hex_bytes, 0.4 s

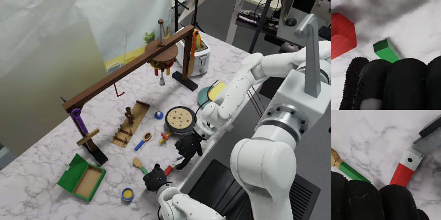R 81 969 469, 12 99 1, 85 -10 51, 88, tips -27 -95 215, -8 -208 213, 12 -122 113, 25 -126 115, 25 -115 98. L -33 1026 364, 22 94 27, -77 0 64, 46, tips -24 137 196, -13 189 199, -8 130 109, -4 126 98, 9 126 85. Camera 1052, 0 81 59, 100 0 0

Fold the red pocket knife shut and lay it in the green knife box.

80080080080080080000080080080080080080080080080080080080080080080080180E8908008008007D2800800800800800800800800800800800800800800800
